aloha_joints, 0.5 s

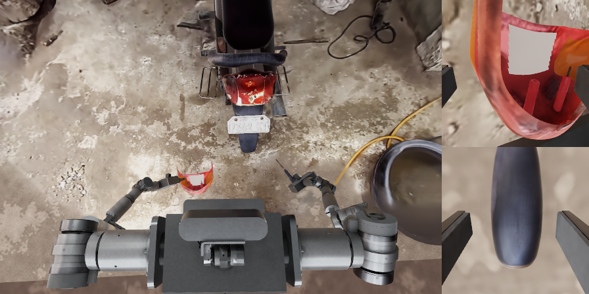R joints 115 -73 -114 -14 58 33 -65, 340 -443 32, 17 11 -98, 56 -83 0, 50. L joints -85 -81 119 -56 -64 28 8, 344 267 97, 28 -55 -78, 14 -78 60, 69. Camera 35 -2 1682, 31 1 -95, -1 -100 -1
[-1.487, -1.414, 2.069, -0.984, -1.109, 0.484, 0.142, 0.86, 2.003, -1.269, -1.994, -0.246, 1.012, 0.577, -1.133, 0.62]

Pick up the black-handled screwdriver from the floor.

[-1.431, -1.362, 2.074, -1.111, -1.042, 0.506, 0.038, 0.77, 2.022, -1.283, -1.989, -0.192, 1.039, 0.558, -1.179, 0.55]
